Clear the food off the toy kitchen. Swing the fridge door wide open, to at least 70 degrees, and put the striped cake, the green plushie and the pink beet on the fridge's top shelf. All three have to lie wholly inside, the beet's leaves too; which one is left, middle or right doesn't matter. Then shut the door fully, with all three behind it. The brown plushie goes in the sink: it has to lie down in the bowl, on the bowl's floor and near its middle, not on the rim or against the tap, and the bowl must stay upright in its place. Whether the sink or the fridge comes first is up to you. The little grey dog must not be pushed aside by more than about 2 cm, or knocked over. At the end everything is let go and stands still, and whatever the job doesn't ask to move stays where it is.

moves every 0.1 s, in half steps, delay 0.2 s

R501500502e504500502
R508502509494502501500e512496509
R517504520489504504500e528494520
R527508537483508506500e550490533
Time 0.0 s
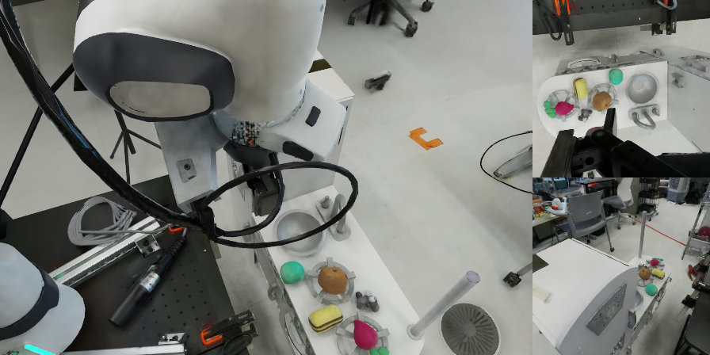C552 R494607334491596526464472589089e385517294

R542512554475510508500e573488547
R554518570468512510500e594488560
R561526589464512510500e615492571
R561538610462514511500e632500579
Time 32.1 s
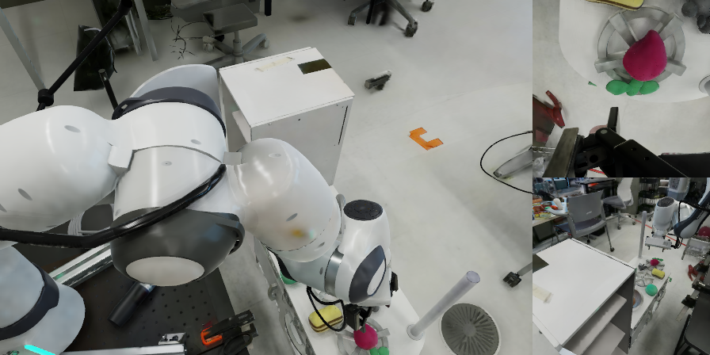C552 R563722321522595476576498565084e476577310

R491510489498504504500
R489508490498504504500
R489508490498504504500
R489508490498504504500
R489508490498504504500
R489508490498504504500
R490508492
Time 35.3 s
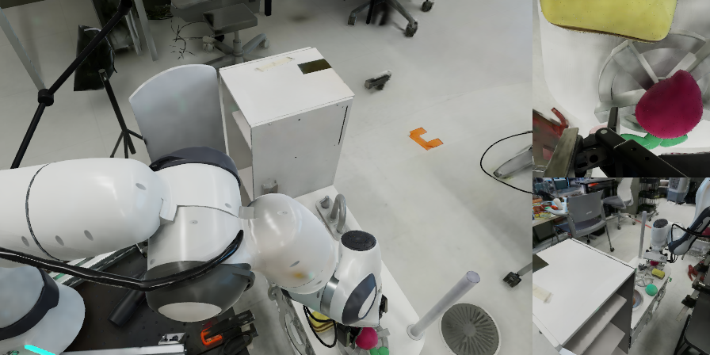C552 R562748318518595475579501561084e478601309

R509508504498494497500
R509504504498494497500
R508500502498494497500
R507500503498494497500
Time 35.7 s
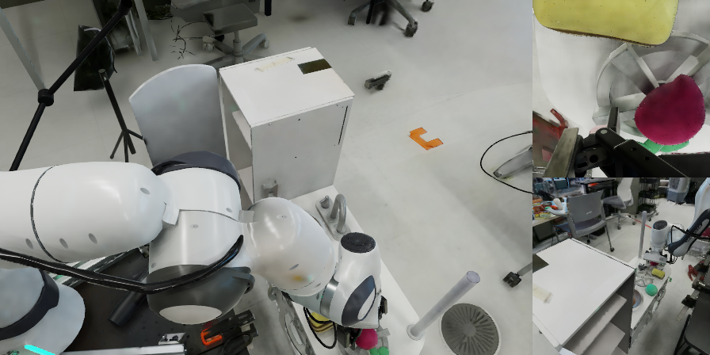C552 R562750318518595475579501561084e478602309

R507500503498494497500
R507500503498494497500
R507500503498494497500
R507500503498494497500
R507500503498494497500
R507500503498494497500
R505500504
R504500502
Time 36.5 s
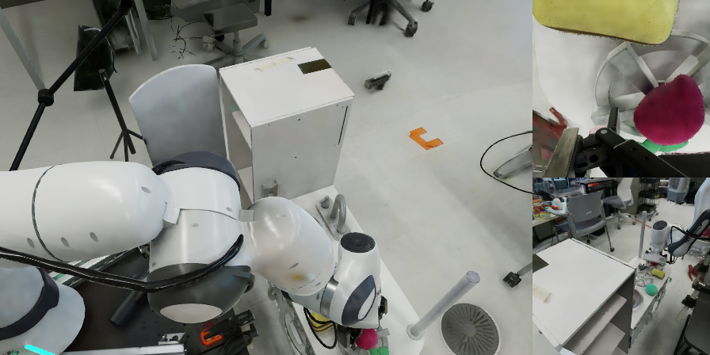C552 R563750319519595474578501562084e478603310

hold
hold
hold
hold
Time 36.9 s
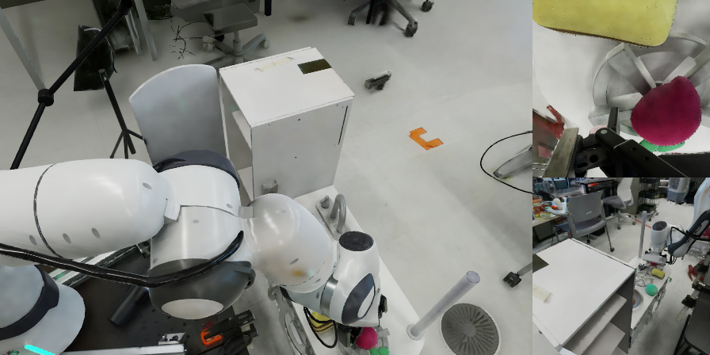C552 R563750319520595474578501563084e478603311

hold
hold
hold
hold
R500498500500500500460
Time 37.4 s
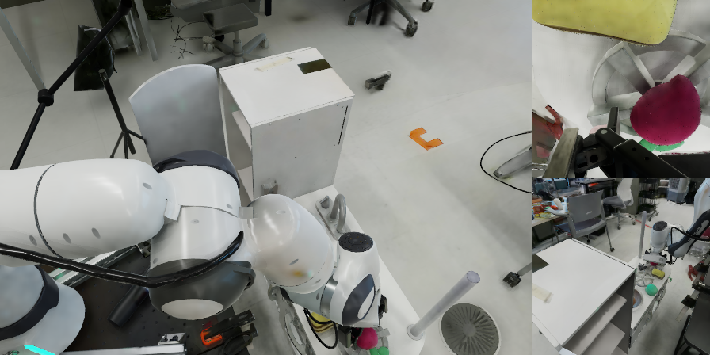C552 R563750319520594474577501563084e478603311

R500498500500500500460
R500498500500500500460
R500498500500500500460
R500498500500500500460
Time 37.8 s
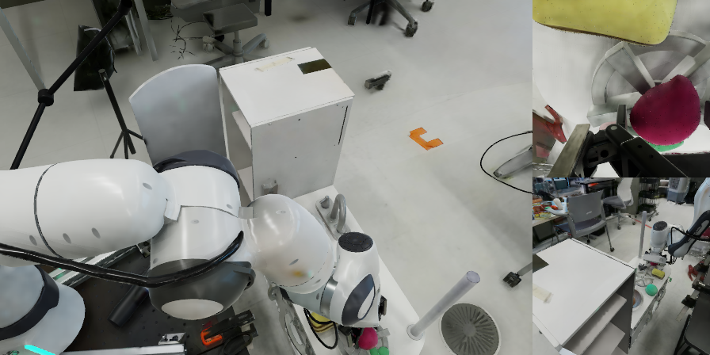C552 R563750319520594474577500563062e478603311

R500500500500500500460
R500500500500500500460
R500500500500500500460
hold
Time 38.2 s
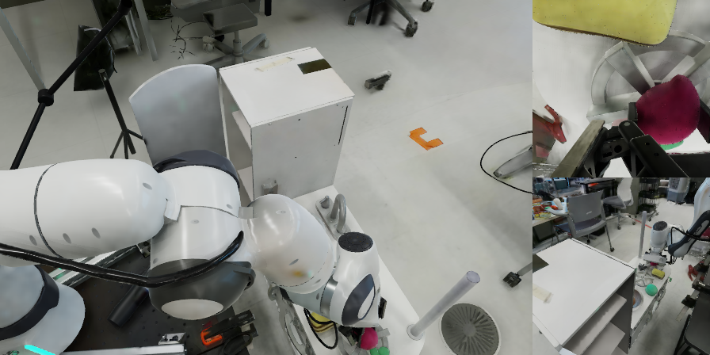C552 R563750319520594474577500564053e478603311

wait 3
R500482500
R500466500
R496432500
R491400501
R477378504499496503490
R463368508500492504490
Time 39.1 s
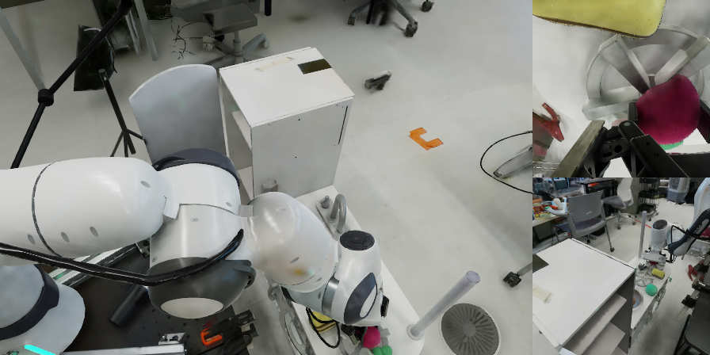C552 R566745319522594475577499564053e478599311

R450380514501490506490
R441394514501488506490
R442420512501490506490
R447440509500492507490
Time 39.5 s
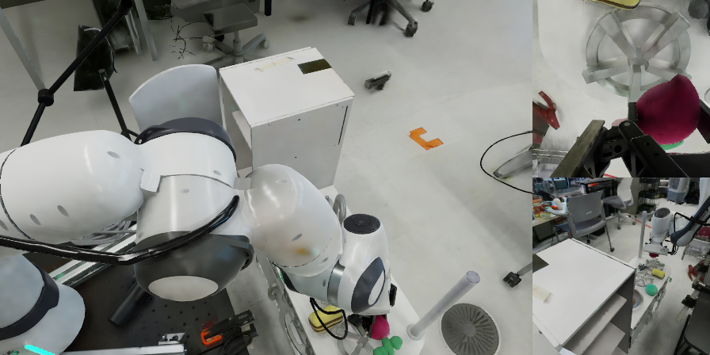C552 R566730321524594476574498567053e478586311

R454460504500496507490
R463474504501498506490
R469482502
R475486501
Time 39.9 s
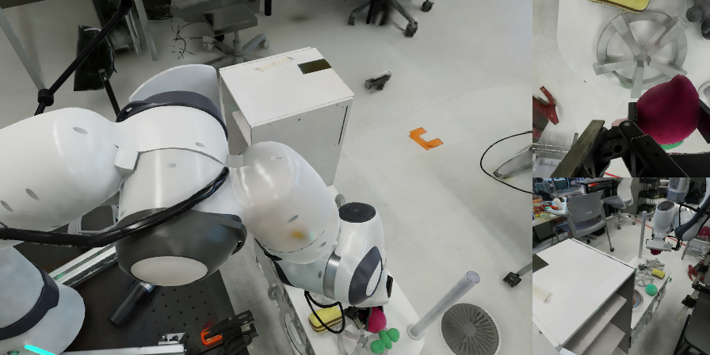C552 R562724322524594476572499569053e476578310

R478486502
R480484502
R480484502
R482484501
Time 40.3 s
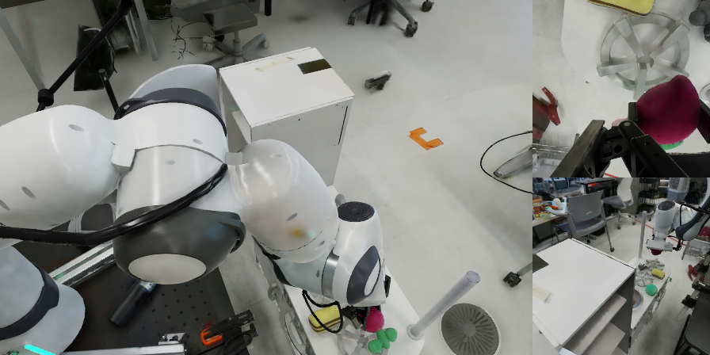C552 R561724322524594476572499569053e476577310

R480484502
R480484502
R480484502
R482486501
R482486501
R484486500
R484488500
R487490501
R487490501
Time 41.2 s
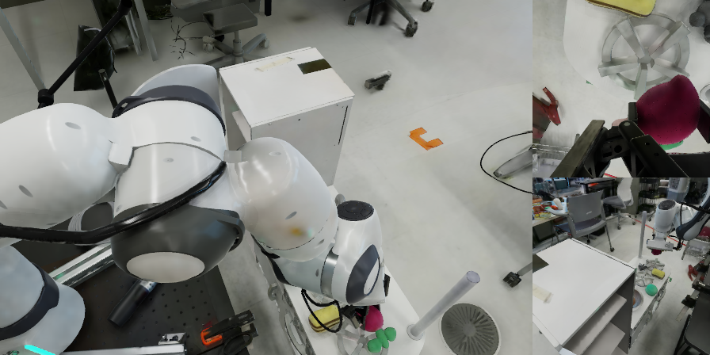C552 R561723322523594476572500569053e476576310

R488490500
R488490500
R488492500
R488492500
R488492500
R488492500
R488492500
R488492500
R493492500
R495494499
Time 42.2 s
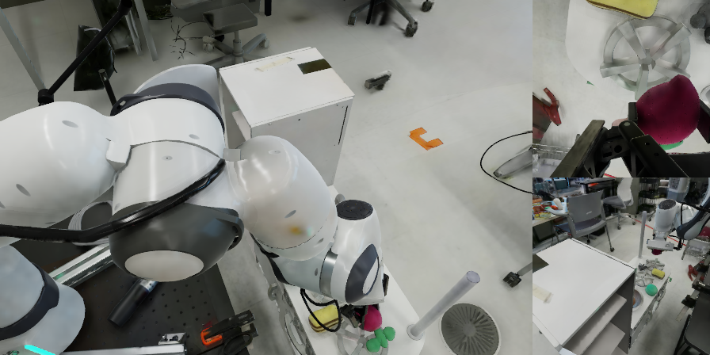C552 R560723322523594476572500569053e476576310

R496498498
hold
hold
hold
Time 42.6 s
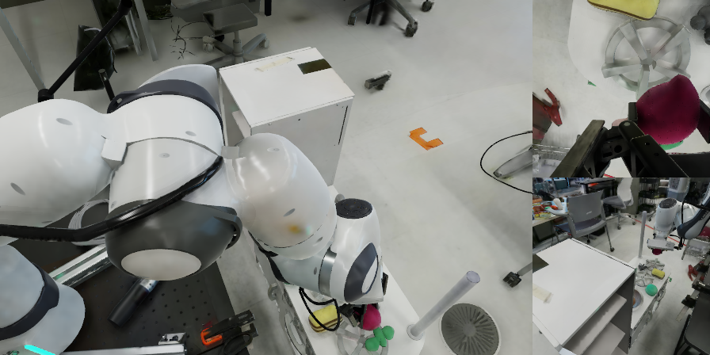C552 R559722322523595477572500569053e475574310

hold
hold
hold
hold
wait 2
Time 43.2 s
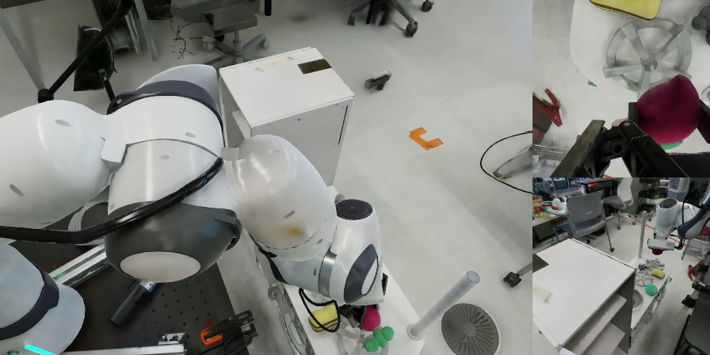C552 R559722322522595477572500570053e475574310

hold
R487490513500496500490
R472480524500494500490
R444456550500488500490
R420436569497482499490
R396416588496480498490
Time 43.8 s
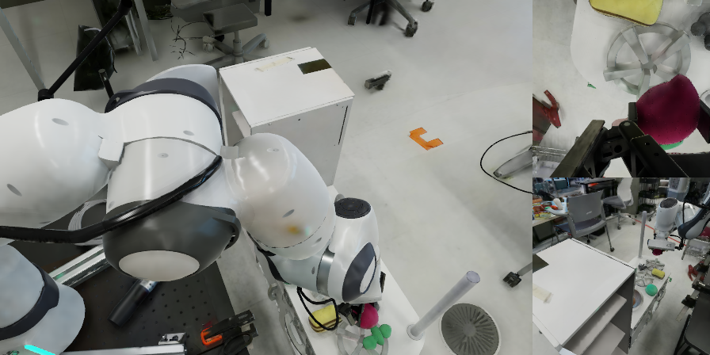C552 R556721325522595479570500572053e474571311

R381404597496478498490
R374398597498478497490
R372394593498478497490
R371396589498478497490
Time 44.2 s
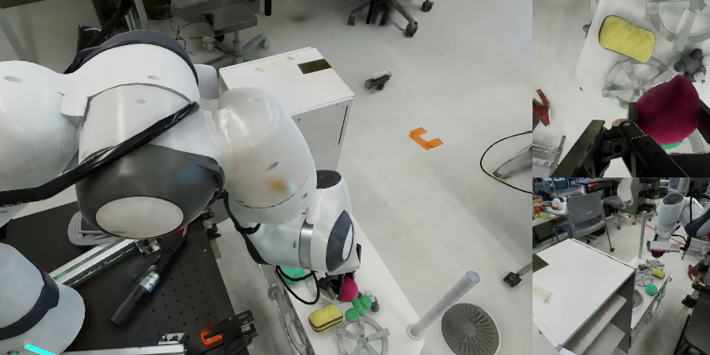C552 R542711340525595481559500580053e468559316

R373398588498478497490
R375404591497476495490
R376408593496476493490
R377416595496474489490
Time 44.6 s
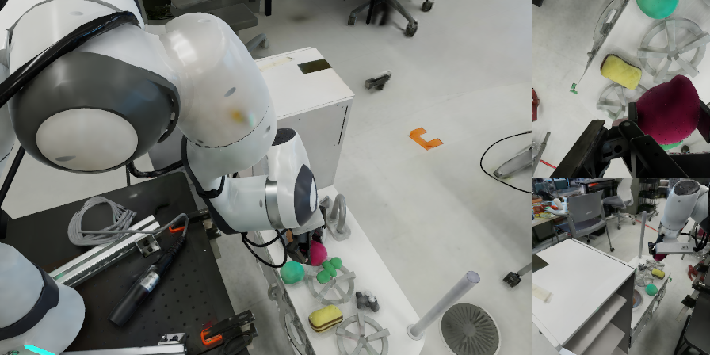C552 R524698356527595485547500588053e457545322

R380420595495474487490
R381428597493472485490
R385432600492470484490
R388440605492468479490
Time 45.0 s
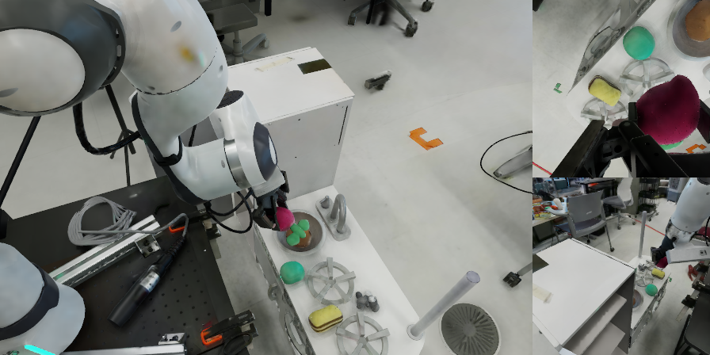C552 R506689371531595489534500594053e447536326

R391448610494466475490
R391456614496464474490
R393464618498462473490
R400470625500462469490
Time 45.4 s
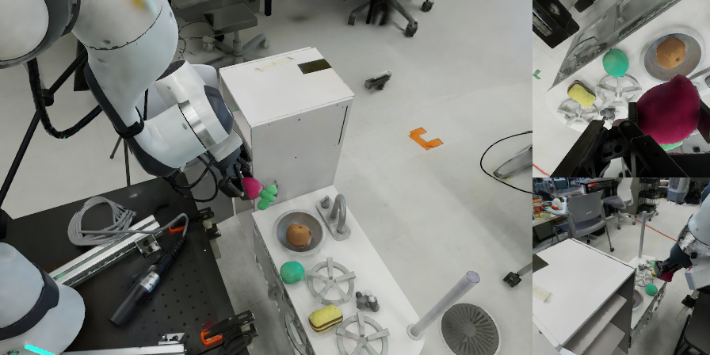C552 R485681389540591494512501599053e435530332

R404476632503460466490
R425488648508458458490
R443498665511456452490
R476518670516458449490
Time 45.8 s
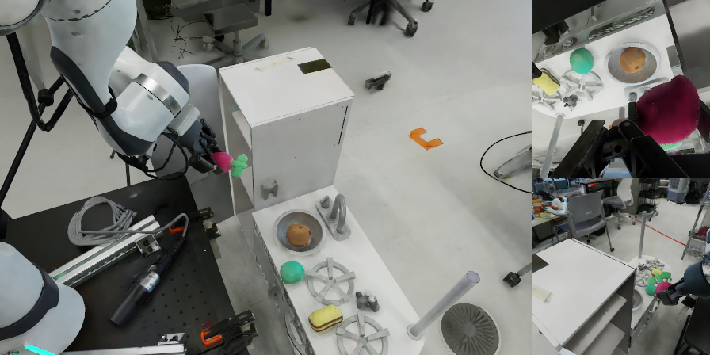C552 R468677407554584505489502599053e428529339

R498536672518460449490e532588607
R515548652519468458490e542596601
R524554633519474465490
R523550605516484476490
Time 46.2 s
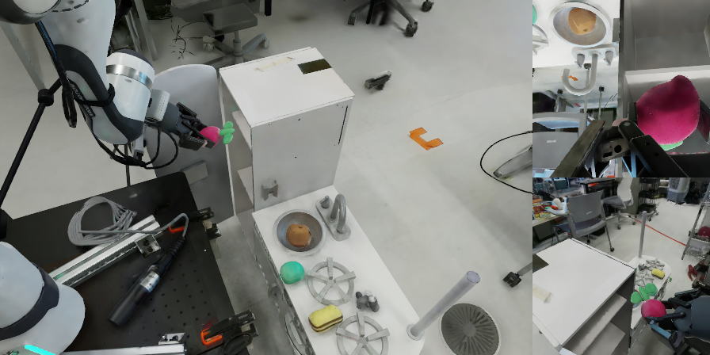C552 R464677427571566524465503594053e427535348

R520540584515488482490
R512528558512494488490
R509518541508498493490
R506512529507500496490e507524519
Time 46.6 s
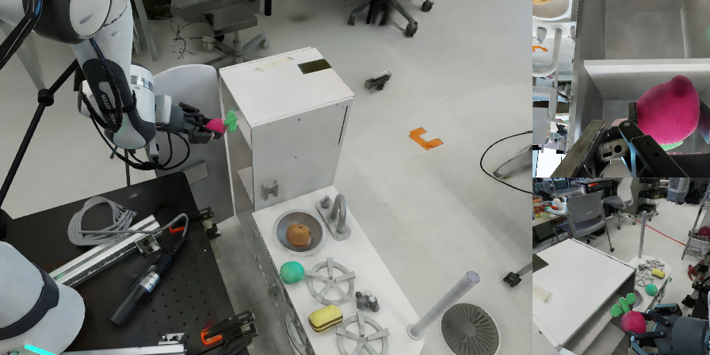C552 R466682438575557534457502590053e431543356

R506508525505502497490e507518515
R504508523506502499490
R503510521
R505512520
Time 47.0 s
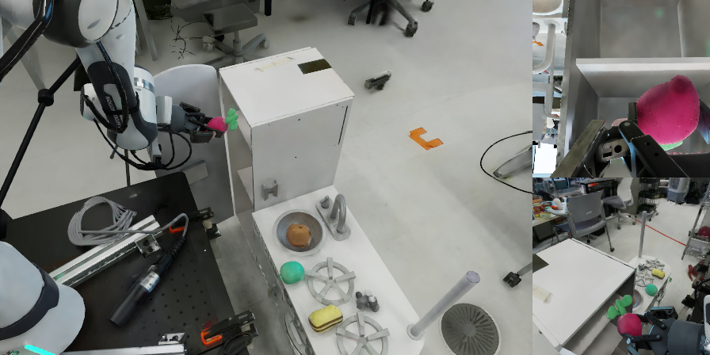C552 R466682439576556534457502590053e431545357

R506512517
R506512517
R506512517
R506512517
R506512517
R505512516
R503510512
R501508509
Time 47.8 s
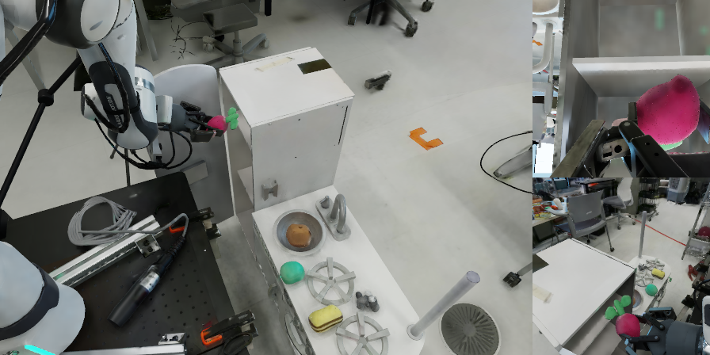C552 R467682441576555535458501591053e432545358

R500502504
hold
R499496498
R499494498
